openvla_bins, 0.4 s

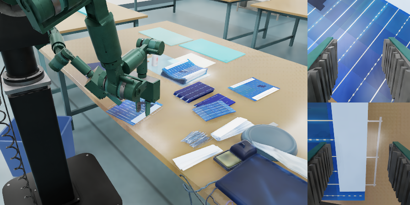R -47 36 1183, 0 86 51, 79 31 -53, 44. L -157 -12 1229, 68 64 36, -2 51 -86, 34. Camera 681, 0 -86 -52

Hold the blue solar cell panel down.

128 135 132 129 128 128 138 129 149 135 129 132 127 106
